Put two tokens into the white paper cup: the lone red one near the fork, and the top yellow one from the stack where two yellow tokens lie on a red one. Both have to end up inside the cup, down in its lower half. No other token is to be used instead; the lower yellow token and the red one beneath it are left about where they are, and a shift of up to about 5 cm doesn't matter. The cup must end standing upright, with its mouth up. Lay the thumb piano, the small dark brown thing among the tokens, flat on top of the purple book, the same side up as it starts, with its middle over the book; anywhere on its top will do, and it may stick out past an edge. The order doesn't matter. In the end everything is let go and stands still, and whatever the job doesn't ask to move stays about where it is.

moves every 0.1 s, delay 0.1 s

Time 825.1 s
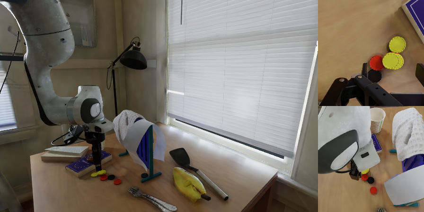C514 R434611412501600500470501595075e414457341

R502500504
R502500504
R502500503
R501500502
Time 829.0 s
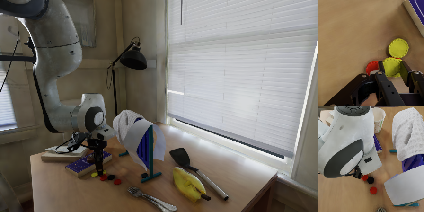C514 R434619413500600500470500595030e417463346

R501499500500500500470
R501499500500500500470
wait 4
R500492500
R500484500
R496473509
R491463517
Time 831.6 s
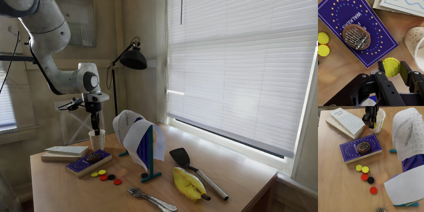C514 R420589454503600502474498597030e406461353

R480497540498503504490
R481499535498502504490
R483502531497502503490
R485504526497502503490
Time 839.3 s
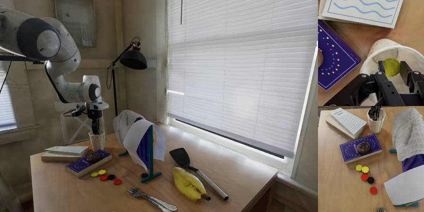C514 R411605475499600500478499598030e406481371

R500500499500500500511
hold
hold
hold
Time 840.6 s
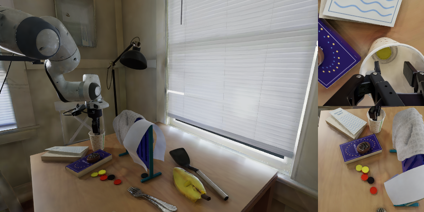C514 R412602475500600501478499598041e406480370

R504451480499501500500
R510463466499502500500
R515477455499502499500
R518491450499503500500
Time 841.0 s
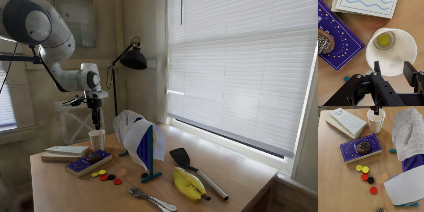C514 R415589472504600501479499598041e404471364

R519499450500503500500
R519504451501503499500
R512503464
R512504465
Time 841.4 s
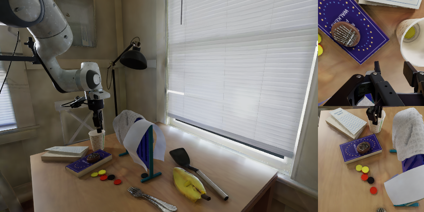C514 R422589458505600500483501598041e405464357

R514505465502501498500
R518507461502501498500
R515504470
R516505469502501498500
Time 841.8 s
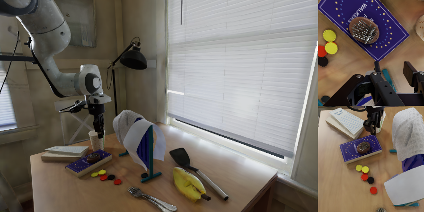C514 R427592448507600500485501599041e405460352

R517506468502501497500
R519509464502501497500
R514507472502501497500
R515507471502501497500
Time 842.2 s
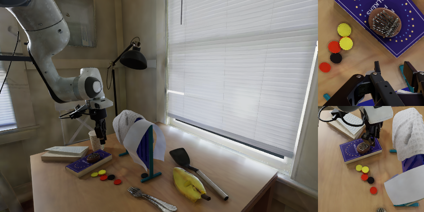C514 R433595438509600500487502599041e405458349

R516508470502501497500
R519510466502501497500
R514508473502501498500
R515509473502501498500
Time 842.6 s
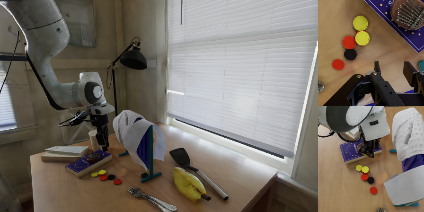C514 R439599428512599500489502599041e406456346

R516510472502501497500
R519512468502502497500
R514509475502501498500
R514511475502501498500
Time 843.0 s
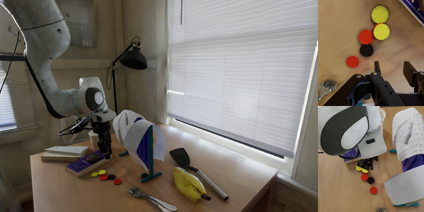C514 R444603419515599500491502600041e407455344

R515512475502501497500
R516513474502501497500
R513511479502501498500
R510511484
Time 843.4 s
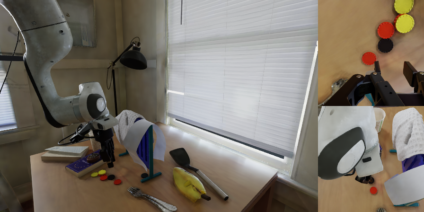C514 R450607409517598500493501600041e408456343

R508511489502500498500
R506511492
R505511494
R503511497501500499500
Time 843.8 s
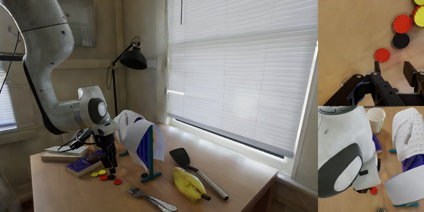C514 R453609403519598500495501600041e409456343

R502509501
R502509502
R502510503
R503511502
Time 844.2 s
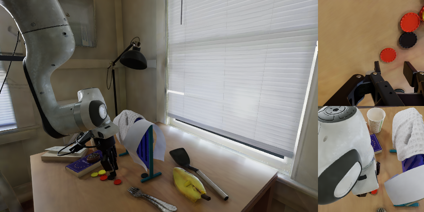C514 R454611401520598500496501600041e410456343

R503512502
R502511503
R501509505
R500507507
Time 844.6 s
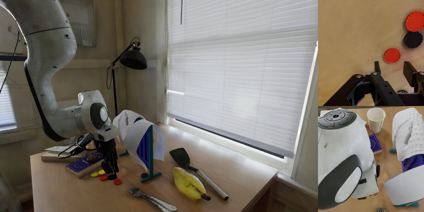C514 R455613400520598500496501600041e410457344

R500505508
R500505508
R501504507
R503504505
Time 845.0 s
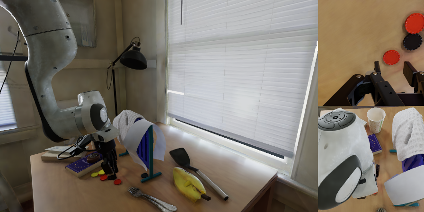C514 R454613400520598501495500600041e411458345

R503503504
R503501502
hold
hold
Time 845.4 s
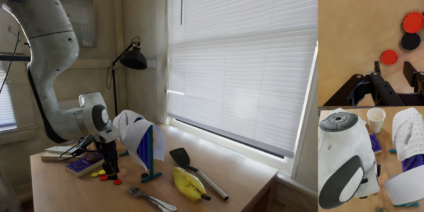C514 R455614401520598501495500600041e411459346

hold
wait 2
R500505499500501500508
R501510499500501500508
R502514500500501500507
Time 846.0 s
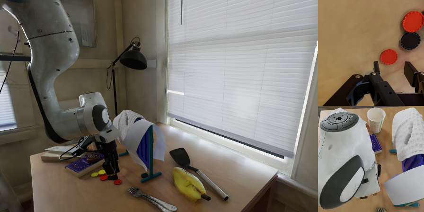C514 R455615401520598501495500600047e412459346

R502515501
R502512502
R502511503
R502510503
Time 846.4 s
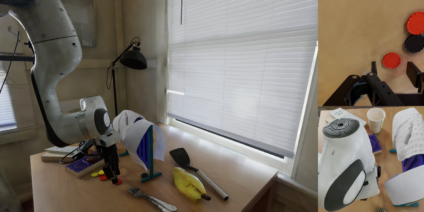C514 R455618401520598501496500600050e413461348

R502510503
R502509502
R502509502
R502506502
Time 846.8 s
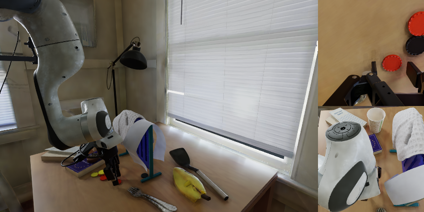C514 R456620401520598501496500600050e413463350

R501504502
R501502502
R500501501
hold
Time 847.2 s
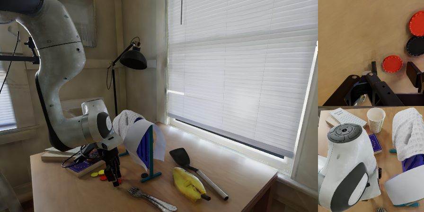C514 R456621401520598501496500600050e414464351

hold
hold
R500501501500500500460
R500501501500500500460
R500501501500500500460
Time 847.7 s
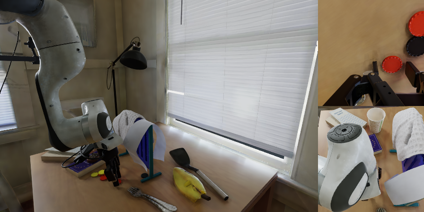C514 R456622401520598501496500600042e414464351

R500500500500500500463
R500500500500500500470
R500500500500500500470
R500500500500500500470
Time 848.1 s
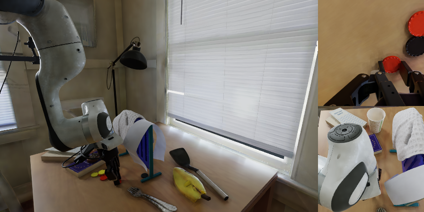C514 R456622402520598501496500600030e413464351

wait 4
R499493500
R497486500
R490476508
R484466515500500502490
R477462523499500503490
R473461525498500504490
R474465523497499504490
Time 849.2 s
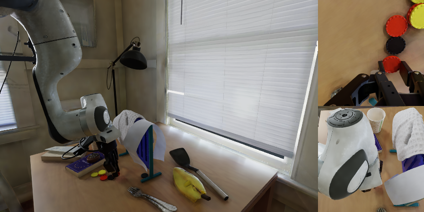C514 R453615409519598503496498600030e411461349

R475469524497499504490
R476472525497499504490
R477474527497499504490
R476475529497499504490
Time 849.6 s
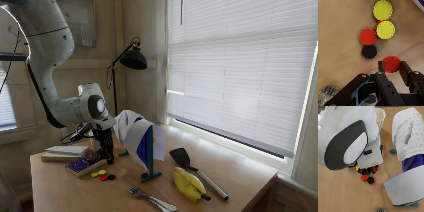C514 R445608419517599503496498600030e408458347

R476475530497499505490
R475475531497499505490
R475476532497499505490
R474478533497499505490
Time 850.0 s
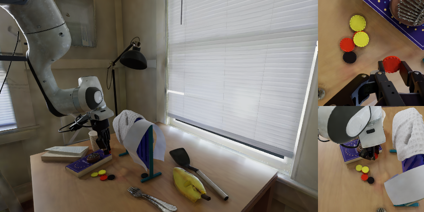C514 R439602430514599503496497600030e406457348

R473480533497499505490
R472482535497499506490
R472485536497499506490
R472486537497499506490
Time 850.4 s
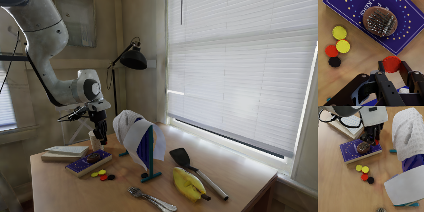C514 R432595441511599503496497600030e404458350

R472487538497499506490
R471488539497499506490
R471488539497499507490
R471490540497499507490
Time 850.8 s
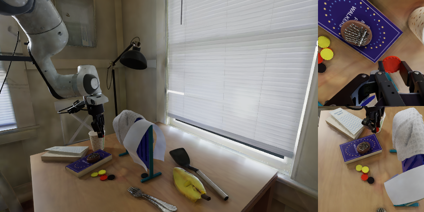C514 R425591453509600503496497600030e403461355

R472491538497500507490
R474493535497500507490
R479495526497500506490
R482497522497500506490
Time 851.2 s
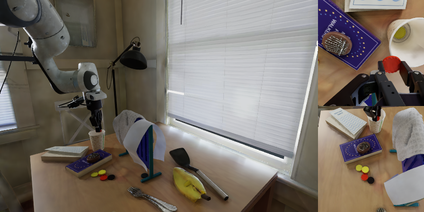C514 R418589465506600503495497600030e402465360

R484498517497500505490
R484498515497500505490
R484498513497501505490
R485497510497501505490
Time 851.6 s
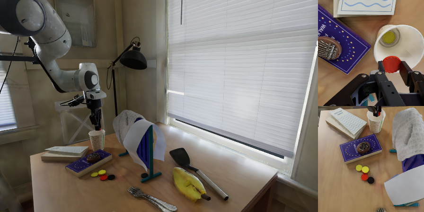C514 R415589470505600503495498600030e402469363

R488497506497501505490
R489499504497501505490
R490500503497501505490
R489502503497501505490
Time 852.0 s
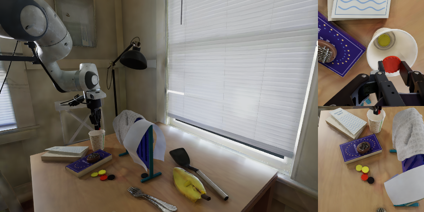C514 R414590473504600502495498600030e402471366

R488502503498500505490
R489500502498500505490
R490498500498500504490
R491496500498501504490
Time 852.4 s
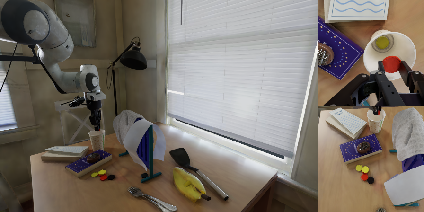C514 R413592474503600502495498600030e402473367

R492495499498501504490
R492495498498501504490
R492495498498500504490
R493495498498500503490
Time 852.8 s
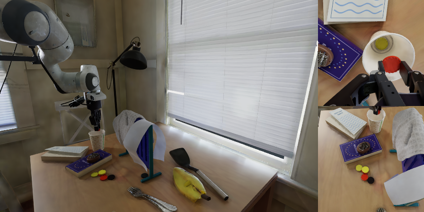C514 R413592475502600502496498600030e402473367

R496496498498499502490
R499498498
hold
hold
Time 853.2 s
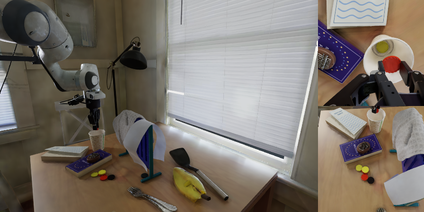C514 R411591474500600500496500600030e402473367

hold
hold
hold
hold
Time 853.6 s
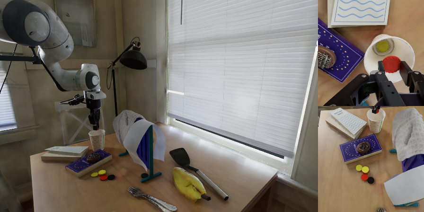C514 R411591474500600500495500600030e402474367

hold
R500511500
R500521501
R500524501
R502526503
R503523506
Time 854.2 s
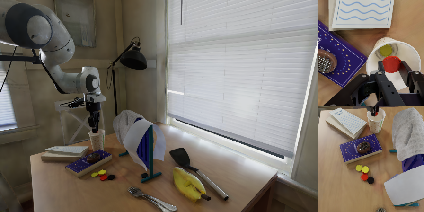C514 R410595473498600498495502600030e402475368

R505519507503500498490
R507515507503500498490
R507511506503500497490
R507510506503500497490
